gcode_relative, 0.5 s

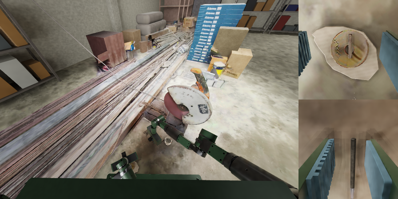R 541 -9 20, 0 -1 -100, 84 54 -1, 25. L 356 188 126, 30 14 -94, 44 -90 0, 59. Base. Camera 141 -2 939, 72 3 -70, 2 -100 -3

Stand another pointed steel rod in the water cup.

T1 G91 G1 X2.1 Y2.0 Z-8.0 A0.0 B-0.3 C0.1 S0.0
T2 G91 G1 X0.0 Y0.0 Z0.0 A0.0 B0.0 C0.0 S60.0
